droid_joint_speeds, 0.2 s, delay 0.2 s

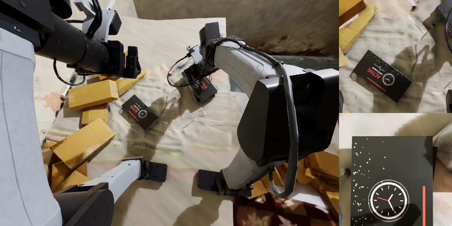R joints 15 113 88 -40 -3 -20, 453 -31 94, 39 16 -91, 56 -82 10, 98. L joints 12 78 103 -87 7 11, 273 202 316, 47 -2 -88, -1 -100 2, 98. Camera 64 19 565, 35 12 -93, 13 -99 -8

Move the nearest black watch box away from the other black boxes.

[0.00, 0.01, -0.10, 0.12, 0.01, -0.02, 0.00, 0.00, 0.00, 0.00, 0.00, 0.00, 0.00, 0.00]
